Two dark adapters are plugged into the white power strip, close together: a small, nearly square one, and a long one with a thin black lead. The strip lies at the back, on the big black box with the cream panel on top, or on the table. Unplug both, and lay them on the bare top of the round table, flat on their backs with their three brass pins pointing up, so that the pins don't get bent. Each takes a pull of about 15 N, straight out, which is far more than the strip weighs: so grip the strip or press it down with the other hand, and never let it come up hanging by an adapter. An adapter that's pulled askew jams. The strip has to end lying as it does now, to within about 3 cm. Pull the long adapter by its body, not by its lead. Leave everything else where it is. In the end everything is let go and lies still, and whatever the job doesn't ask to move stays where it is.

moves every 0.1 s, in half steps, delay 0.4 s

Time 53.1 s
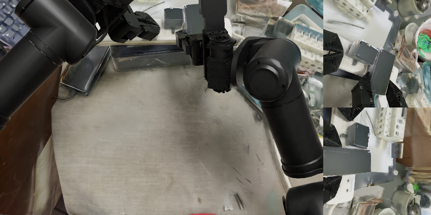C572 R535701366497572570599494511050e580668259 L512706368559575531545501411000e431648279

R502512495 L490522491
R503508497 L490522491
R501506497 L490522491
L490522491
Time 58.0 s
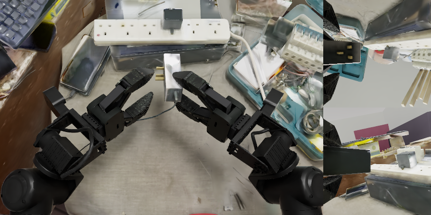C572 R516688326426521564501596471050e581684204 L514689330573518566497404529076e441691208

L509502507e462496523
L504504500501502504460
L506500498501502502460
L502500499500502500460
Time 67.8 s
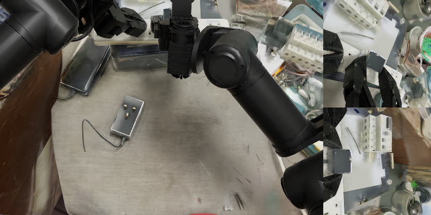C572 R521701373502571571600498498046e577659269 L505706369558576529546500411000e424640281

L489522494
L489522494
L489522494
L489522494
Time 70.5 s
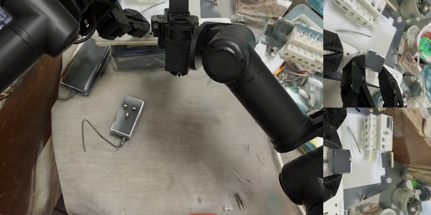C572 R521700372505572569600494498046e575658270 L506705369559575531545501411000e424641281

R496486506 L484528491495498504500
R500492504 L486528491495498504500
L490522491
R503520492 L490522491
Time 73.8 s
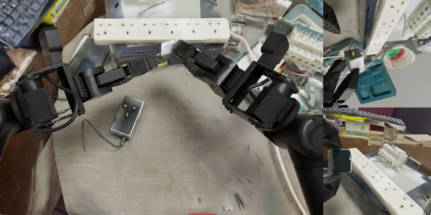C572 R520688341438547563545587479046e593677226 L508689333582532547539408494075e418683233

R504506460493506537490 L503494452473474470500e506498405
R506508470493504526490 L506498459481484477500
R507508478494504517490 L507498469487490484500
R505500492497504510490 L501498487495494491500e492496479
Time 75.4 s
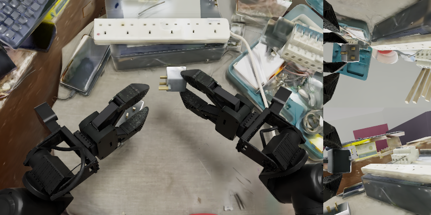C572 R521689328427521565501595470046e589681205 L509686318574519565499404529076e425688201

L528506522
L516504513e489498528
L507502508e477494524
L503504501501502502460
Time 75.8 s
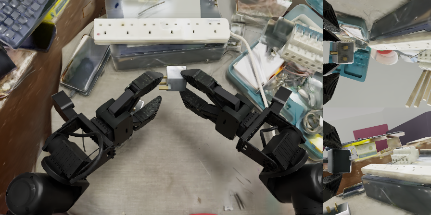C572 R521689328427521565501595470046e589681206 L518688326574519565499405530076e426689211

L502502499500502500460
L500504500500500500460
L500504500500500500460
L500502500500500500460
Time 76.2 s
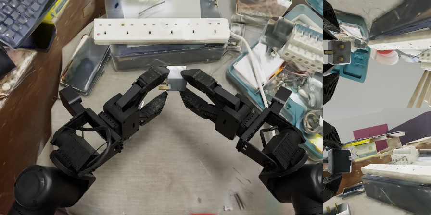C572 R521689328427521565501595470046e589681206 L520688328574519564499405530070e425689215

L500502500500500500460
L500502500500500500460
R499500498500498500526
R499500498500498500526
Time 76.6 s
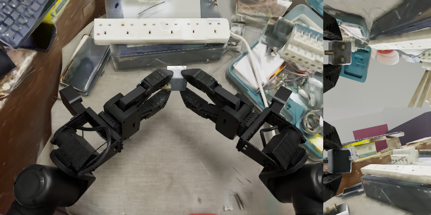C572 R521688328427521565501596470046e589681206 L520688328574519564498405530046e424689215

R499500498502500499524
R500502500500500500511
hold
hold
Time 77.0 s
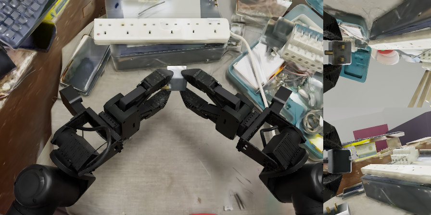C572 R521688328427521565501596470054e589681206 L520689328574519564499405530046e424689215

hold
hold
R513496489 L503502497504506511490
R524492478 L504506494510510520490
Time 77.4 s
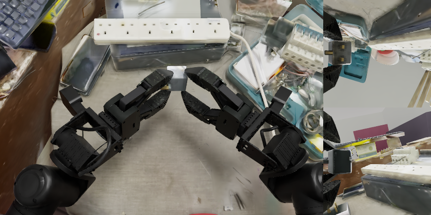C572 R521688328427521565501596470071e589680205 L520689328574519564499405530046e424689216

R545490467 L505506492517516532490
R557488463 L509510486520520541490
R568486471 L509508486522522545490
R571484479 L509508486521524543490
R568484489 L508510488523524543490
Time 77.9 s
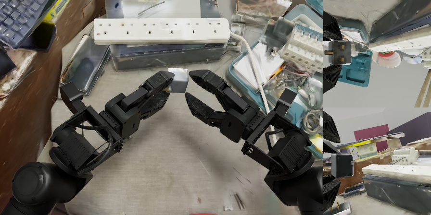C572 R524687325426520564501596471071e591679203 L521691327575524561510404526046e422688218

R564488494 L506514489524522544490
R548492496 L510518487521522543490
R536494499 L512518487521524543490
R518498497 L508524488521524543490
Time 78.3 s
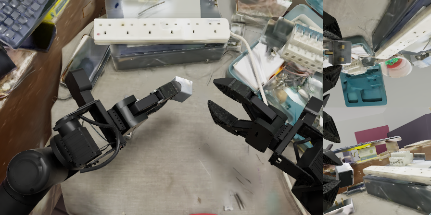C572 R538683320426520564501596471071e598674198 L522695323574541553546411505046e416684229

R508500499 L506526489524522544490
L506530489524522544490
L510532487521522543490
L511534489521522543490
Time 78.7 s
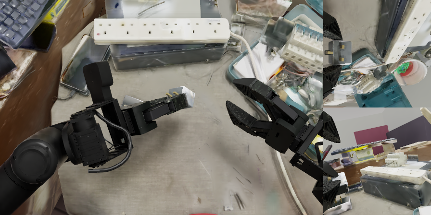C572 R545681319426521564501596471071e602671197 L524700319567556549570431484046e414680239

L512536487521524543490
L510540487521524543490
L510542487521522543490
L509552490519518538490
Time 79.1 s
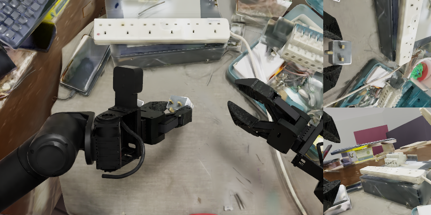C572 R545682319426521564501596470071e602670197 L525708317554569549584460463046e417677249

L511558489514516531490
L504554494506510517490
L504540499502504506490
L497528503
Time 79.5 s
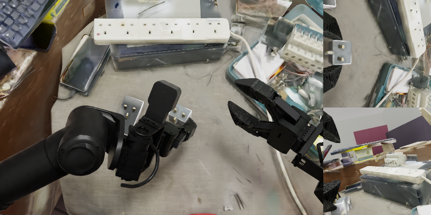C572 R545682319426521564501596470071e602670197 L526717314540575552584492447046e423674256

L497524499
L497514499
L497510499
L499504503
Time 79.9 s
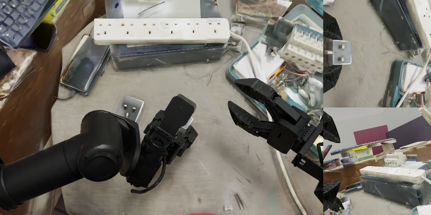C572 R545682319426521564501596470071e602670197 L527726314537577553582500443046e426674257

hold
hold
hold
hold
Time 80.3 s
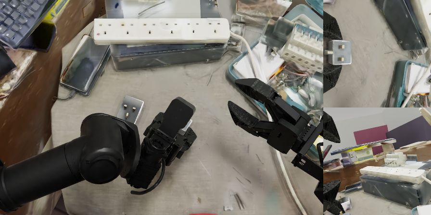C572 R545682319426521564501596470071e602670197 L527728313537577553582500443046e426675256

L500500500500498500529
L500500500500498500529
L500500500500500500527
L500500500500500500513
hold
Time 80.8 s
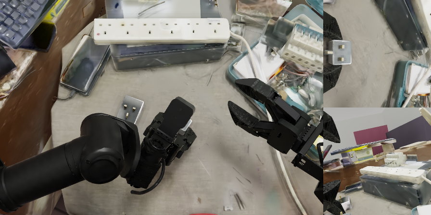C572 R545682319426521564501596470071e602670197 L527728314536577553582500443046e426675256

hold
hold
hold
L498480494
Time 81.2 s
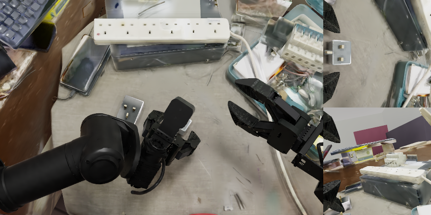C572 R545682319426521564501596470071e602670197 L527728314536577553582500443074e426675256

L494460490
L489430487
L478414487
L470416494
L463428499
L465450505
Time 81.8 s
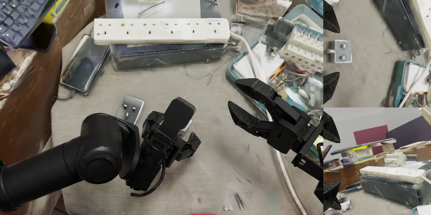C572 R545682319426521564501596470071e602670197 L525721311536578552583500444074e424674257

L474464506
L485482501
L494492502
hold
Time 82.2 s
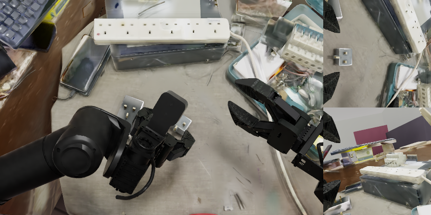C572 R545682319426521564501596470071e602670197 L519708310536577553583500444074e421672258

hold
hold
hold
hold
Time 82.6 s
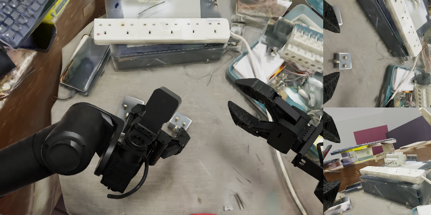C572 R545682319426521564501596470071e602670197 L517706310536577553583500444074e419670258

hold
hold
hold
hold
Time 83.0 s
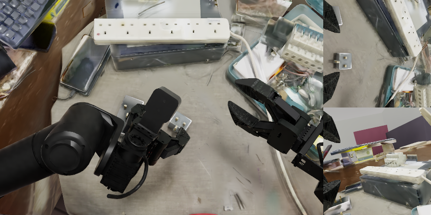C572 R545682319426521564501596470071e602670197 L517705310536577553583500444074e419670258

hold
hold
hold
